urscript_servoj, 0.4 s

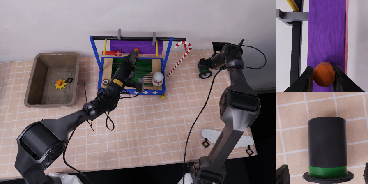R joints -19 123 -101 6 53 -18, 485 -445 88, 31 -2 -95, -8 -100 0, 74. L joints -42 111 -70 -17 -41 101, 449 -64 262, 85 -52 4, 3 -3 -100, 20. Camera 4 -29 856, 43 -5 -90, -8 -100 2
servoj([-0.3241, 2.1479, -1.7547, 0.1119, 0.9278, -0.3124]) # right
rq_move(68) # right
servoj([-0.7372, 1.9424, -1.2174, -0.3011, -0.7234, 1.7667]) # left
rq_move(203) # left

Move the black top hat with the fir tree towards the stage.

rq_move(67) # right
servoj([-0.7523, 1.9381, -1.2185, -0.3448, -0.7399, 1.8109]) # left
rq_move(255) # left
